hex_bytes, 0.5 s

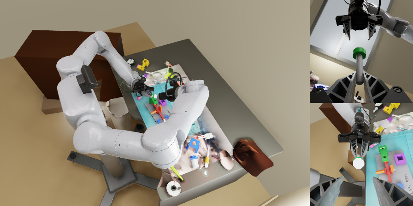R 35 811 610, -53 72 44, 84 38 39, 41. L -25 887 661, 52 -28 -80, -83 -39 -40, 9. Camera 1118, 0 82 57, 100 0 0

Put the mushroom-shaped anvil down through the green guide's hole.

8008008008008008007C980C7FF8A27C385F802FFF
